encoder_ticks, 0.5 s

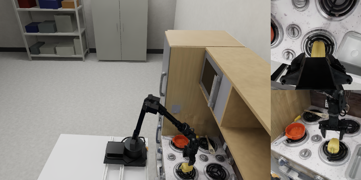R joints -10 11 28 2 50 -30, 289 -47 98, -1 0 -100, 32 -95 0, 51. Camera 36 -755 970, -3 85 -53, 100 4 0
1936,2174,2366,2075,2622,1710,51

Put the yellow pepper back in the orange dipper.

1924,2265,2398,2080,2496,1686,52
